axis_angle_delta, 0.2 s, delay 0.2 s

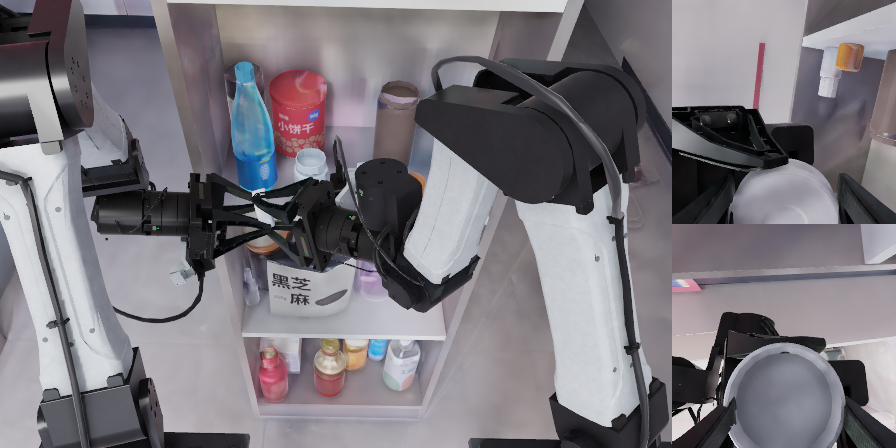R 309 117 -245, 43 88 -21, -10 -18 -98, 50. L 315 133 -258, 18 -96 -22, 97 21 -15, 51. Camera -156 36 283, 65 -1 -76, 1 -100 2

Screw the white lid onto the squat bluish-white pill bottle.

right position: -0.1 -0.1 -0.3; rotation: -0.36 0.88 -0.32 0.7; gripper: 4.0
left position: -0.1 -0.2 0.5; rotation: -0.92 -0.35 0.19 1.4; gripper: 3.6
